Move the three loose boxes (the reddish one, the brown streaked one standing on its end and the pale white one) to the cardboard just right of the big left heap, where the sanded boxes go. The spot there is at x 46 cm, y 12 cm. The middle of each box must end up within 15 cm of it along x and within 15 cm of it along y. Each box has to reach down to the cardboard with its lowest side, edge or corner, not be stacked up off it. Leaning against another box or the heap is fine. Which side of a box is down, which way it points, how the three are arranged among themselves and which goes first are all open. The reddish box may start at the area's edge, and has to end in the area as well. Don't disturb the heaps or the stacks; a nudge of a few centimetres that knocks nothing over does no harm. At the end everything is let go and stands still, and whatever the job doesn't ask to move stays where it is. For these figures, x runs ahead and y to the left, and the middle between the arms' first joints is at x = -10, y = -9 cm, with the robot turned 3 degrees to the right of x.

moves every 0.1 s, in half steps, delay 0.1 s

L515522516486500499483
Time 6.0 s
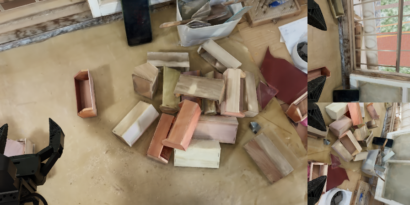C569 R598685312445559559574501567095e617695217 L430685315489527596599498512096e452713196

L530542530470500497483
L539534542468500496486
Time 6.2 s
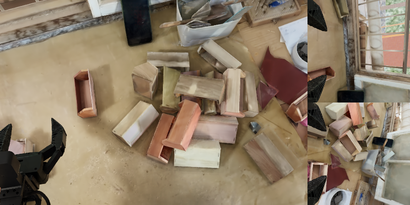C569 R598685312445559559574501567095e617695217 L433690316489535593599497513089e450713201

L524540539464498497493e382448595
L522552538454496495500e398440609
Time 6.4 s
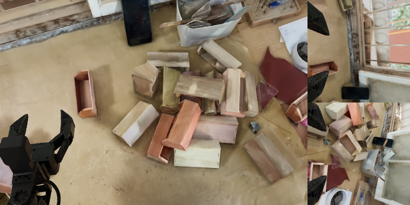C569 R598685312445559559574501567095e617695217 L437693320490541591599498512079e446711207

L528558540446496495500e400430616
L531564542442496494500e402418618
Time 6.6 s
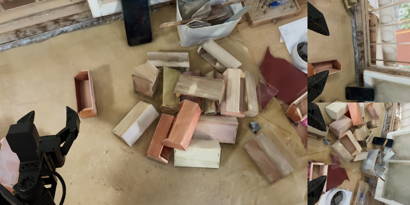C569 R598685312445559559574501567095e617695217 L440696323490548587599497512079e440708213

L530572544437496495500e389400611
L511558529451496498500e406414574
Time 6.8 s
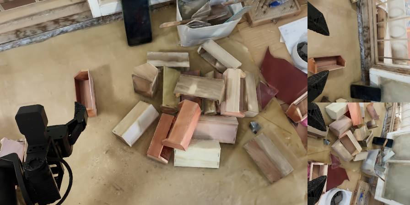C569 R598685312445559559574501567095e617695217 L445700327493559580599496512079e433703221

L500548525462496505500e437428557
L510534527472498504500
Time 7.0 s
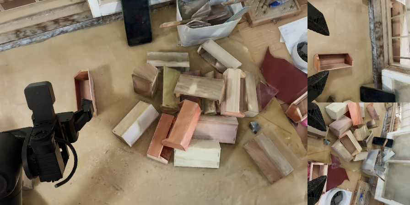C569 R598685312445559559574501567095e617695217 L446705329493570571599496514079e425696227

L518526527479500501500
L505514515489500502500
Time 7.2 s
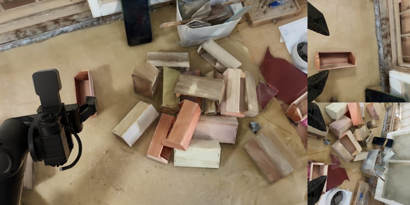C569 R598685312445559559574501567095e617695217 L448710332492578562599498515079e421690233

L503510513492500500500
L507514514490500500500e481464520
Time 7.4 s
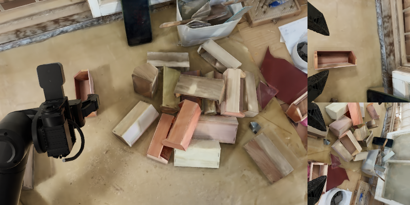C569 R598685312445559559574501567095e617695217 L449711334492580559599499515079e421687235

L509512514490500500500e478460522
L499508512493500502500
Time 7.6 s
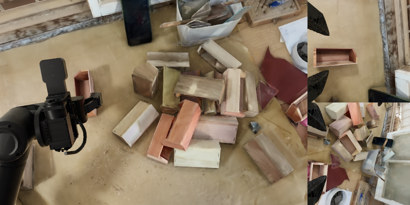C569 R598685312445559559574501567095e617695217 L450713335493582556599498515079e419685237

L502506511494500501500
L508508510494500499500e488468516
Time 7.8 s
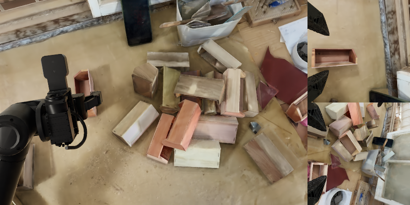C569 R598685312445559559574501567095e617695217 L450714336492584553599500515079e418681239

L505508512494500501500e484462517
L498506510493500502500
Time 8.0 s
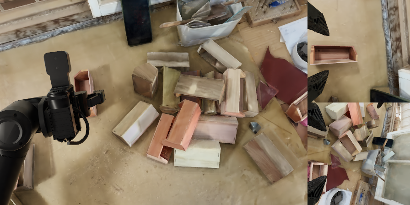C569 R598685312445559559574501567095e617695217 L452715337493585551599499515079e417679241

L501502506
hold
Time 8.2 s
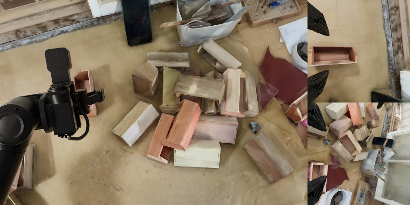C569 R598685312445559559574501567095e617695217 L451716338493586550599500515079e417676242

hold
hold
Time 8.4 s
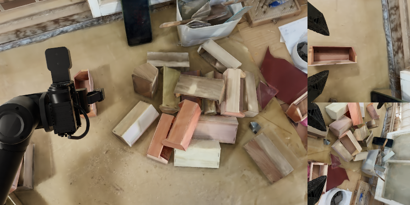C569 R598685312445559559574501567095e617695217 L452716338493587550599500515079e417676243

L506518508
L513536515500498500500
L508544516
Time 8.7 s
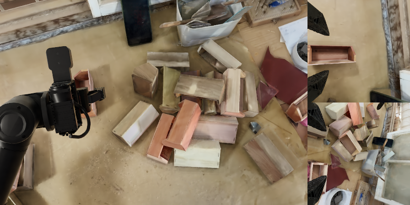C569 R598685312445559559574501567095e617695217 L452718340492586550599500515079e418677243

L505538514e497490505
L497530512e491484504
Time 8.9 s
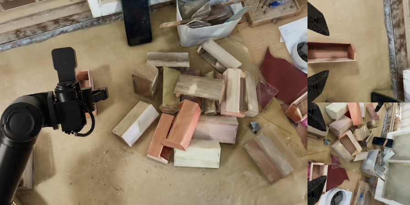C569 R598685312445559559574501567095e617695217 L454722341493586550599499515079e419677244

L490514508
L492510506
